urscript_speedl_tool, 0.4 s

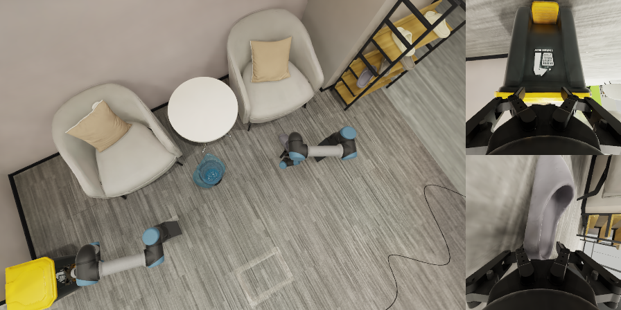R 630 2412 651, 53 59 62, 35 -81 47, 60. L -1336 2052 -455, -87 41 -26, 28 0 -96, 81. Camera 1869, 0 97 25, 100 0 0

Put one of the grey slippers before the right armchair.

speedl(in_tool([0.004, -0.003, 0.006, 0.21, 0.01, 0.00]), a=5) # right
rq_move(51) # right
speedl(in_tool([0.000, 0.000, 0.000, 0.00, 0.00, 0.00]), a=5) # left
rq_move(13) # left
